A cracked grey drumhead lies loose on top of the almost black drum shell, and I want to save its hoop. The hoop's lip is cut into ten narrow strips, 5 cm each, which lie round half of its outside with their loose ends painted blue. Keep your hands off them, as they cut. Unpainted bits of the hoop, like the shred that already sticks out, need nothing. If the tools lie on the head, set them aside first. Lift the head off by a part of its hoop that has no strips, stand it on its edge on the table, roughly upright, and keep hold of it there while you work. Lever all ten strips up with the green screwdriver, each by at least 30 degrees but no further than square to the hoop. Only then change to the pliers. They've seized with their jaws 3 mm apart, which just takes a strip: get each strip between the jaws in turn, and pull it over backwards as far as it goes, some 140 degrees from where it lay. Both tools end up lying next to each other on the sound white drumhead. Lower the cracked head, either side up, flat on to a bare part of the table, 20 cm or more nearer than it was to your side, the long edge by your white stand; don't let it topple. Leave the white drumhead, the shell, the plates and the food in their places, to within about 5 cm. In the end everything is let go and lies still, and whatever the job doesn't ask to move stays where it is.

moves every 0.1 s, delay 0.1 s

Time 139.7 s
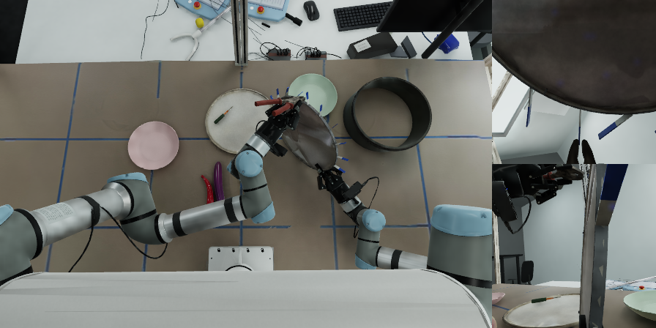C576 R570815334438489578577511563011 L540745371564488576439552560035

hold
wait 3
L501501501
L503501502
L504501504
L507501506
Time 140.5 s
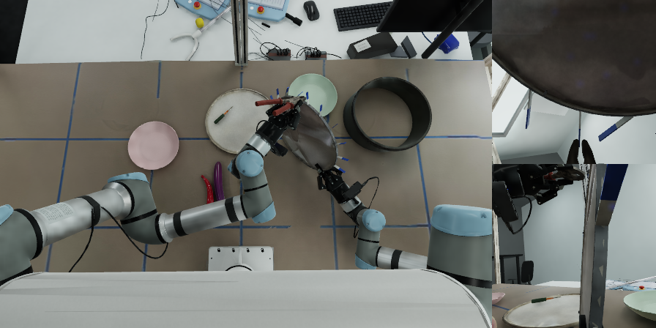C576 R570815334438489578577511563011 L541746371564489576439552560035

L508502508
L510502509
L511502509
L509501506502501502490
L507500503504502503490
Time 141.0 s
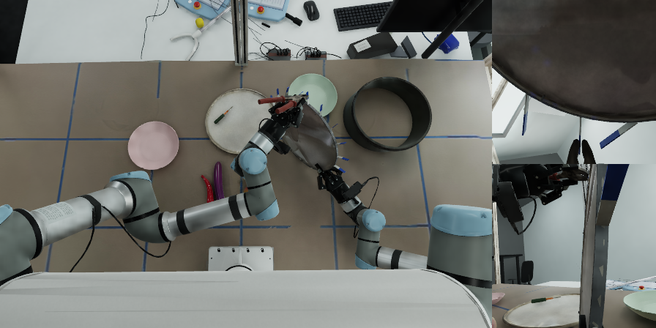C576 R570815334438489578577511563011 L543746373564489576439552559035

L507498499510503508490
L507497496515504513490
L507496494520505517490
L506497493522505519490
L507497491524505520490
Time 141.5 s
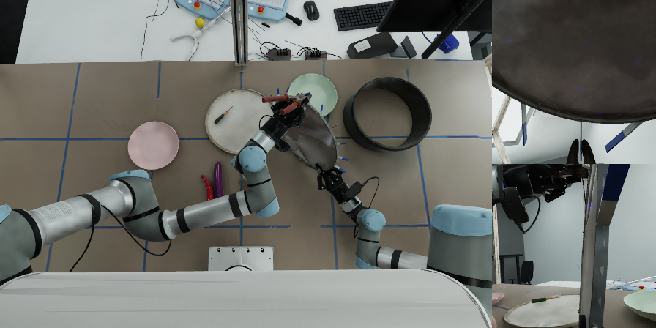C576 R570815334438489578577511563011 L546745373568487572437540567035

L507498491525505520490
L507499490525505521490
L507499490525505521490
L507500490525505521490
L507501490525506521490
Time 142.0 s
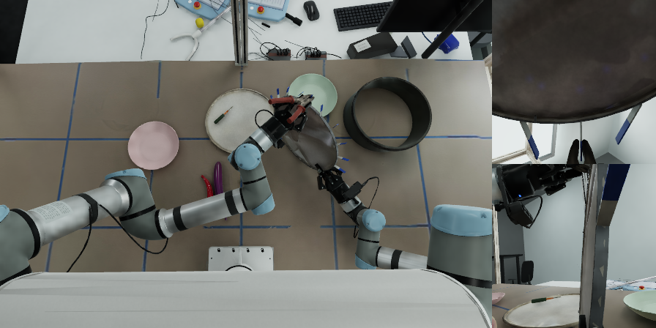C576 R570815334438489578577511563011 L549744371575484565436507576035

L507502489526506521490
L506503489526506521490
L506505489526506521490
L506506489525505521490
L506507489525505521490
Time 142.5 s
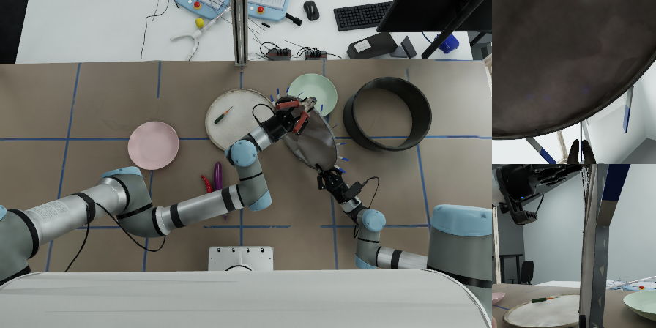C576 R570815333438489578577511563011 L551744368581485557442476578035

L506508489525505521490
L503506491518504515490
L501504494511503509490
L496500493505501504490
L491498491
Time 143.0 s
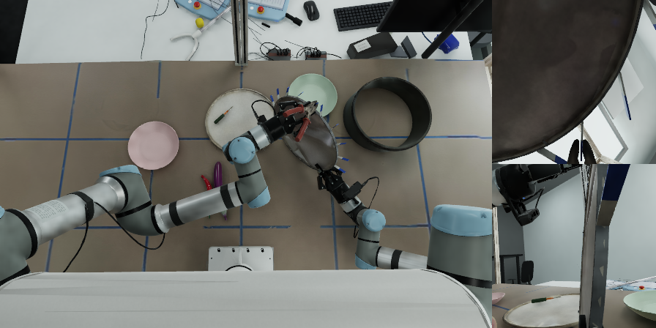C576 R570815333438489578577511563011 L553746365586489549453448571035

L488497489
L487497488
L488497487
L489498488
L492498490494499495490
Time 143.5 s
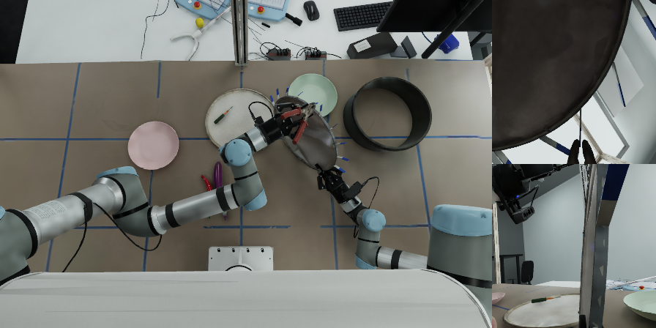C576 R570815333438489578577511563011 L550744362586489549453447571035

L495499491488498490490
L497499493483497486490
L499499494479496483490
L500499494477495481490
L500499494476495480490
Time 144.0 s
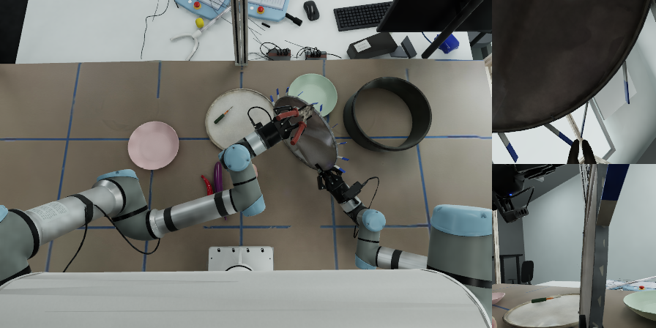C576 R570815334438489578577511563011 L549743360584487553447461575035

L500499494475495480490
L501498494475495479490
L501497494475495479490
L501497494475495479490
L501498494475495480490
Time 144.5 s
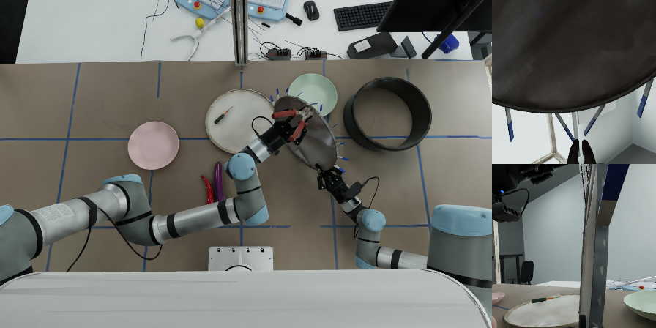C576 R570815334438489578577511563011 L549743359578485560438490578035

L501498494476495480490
L501498494476495480490
L502498493476495480490
L502499495481496484490
L503500497487497489490
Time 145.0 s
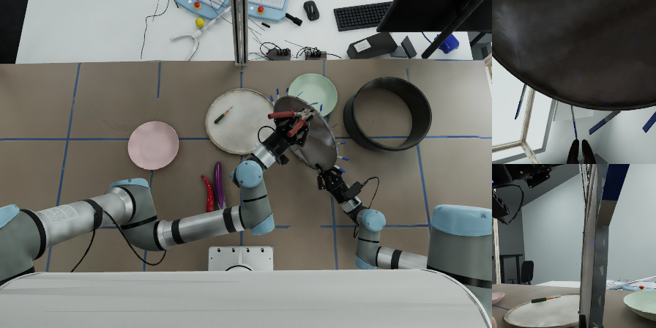C576 R570815334438489578577511563011 L549742357571485569436526572035

L503501499492498494490
L503502500496499497490
L504502501
L504502501
L504502501
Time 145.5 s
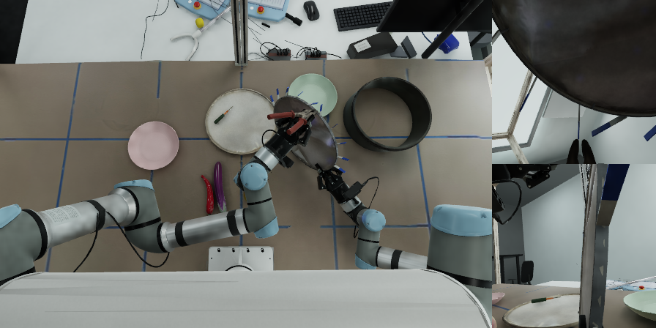C576 R570815334438489578577511563011 L550742357568486572436537568035

L504501501
L503501502
L503501502
L503501502
L503501502
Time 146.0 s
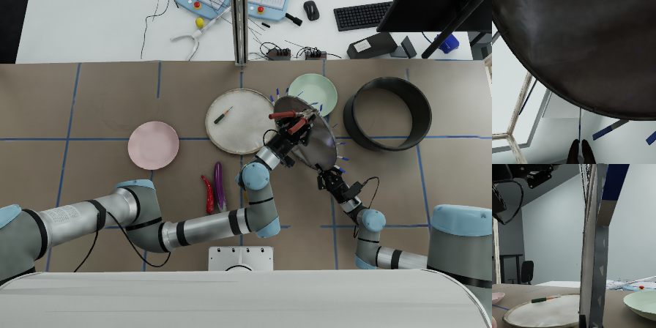C576 R570815334438489578577511563011 L551743358568486572436537568035

L502501502
L502500501
hold
hold
hold
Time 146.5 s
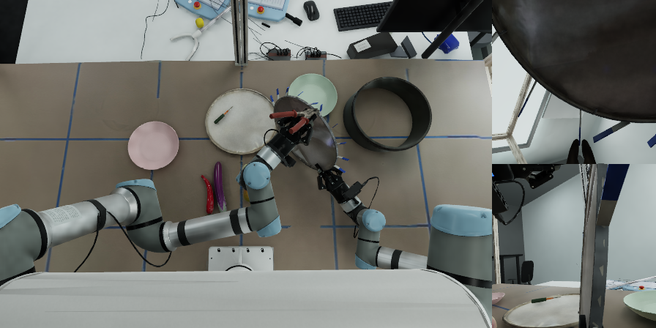C576 R570815334438489578577511563011 L552743358568486572436537568035

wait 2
L501501501
L502501503501500501490
L504501504
L505501505
L507501506
L509502507
L510502509
L511503510
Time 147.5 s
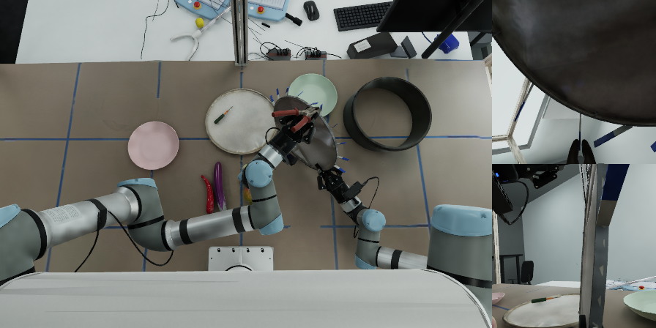C576 R570815334438489578577511563011 L553743360569486571436536568035

L509502507502500502490
L507500503504501503490
L507499499510502508490
L507498495516503513490
L508498493520504517490
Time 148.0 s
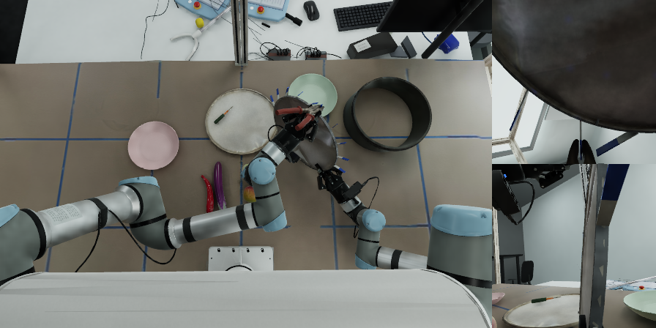C576 R570815334438489578577511563011 L556743362569486570436532570035

L507499491523505519490
L507500490525505520490
L507500490525506521490
L507501489526506521490
L507502489526506521490
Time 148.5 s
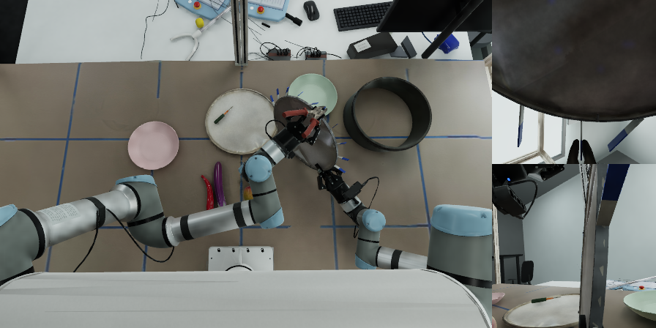C576 R570815334438489578577511563011 L559743359576484563436502577035

L507503489526506521490
L506504489526505521490
L506505490526505521490
L506506490526505521490
L505508490526506522490
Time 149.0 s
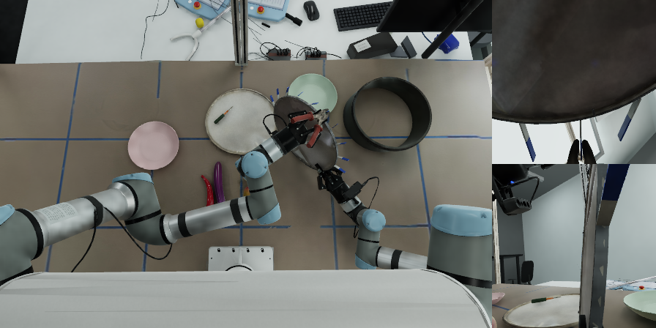C576 R570815334438489578577511563011 L561743356583486554444467576035

L505509490526506522490
L505510490526506522490
L505511489526506522490
L505511490526506521490
L505511490526506521490
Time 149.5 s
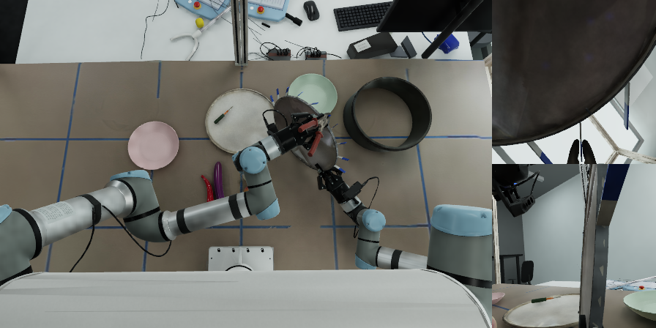C576 R570815334438489578577511563011 L563745353588492546460437566035

L503509492518504515490
L501506494511502509490
L496502492505501504490
L492498490
L489496487
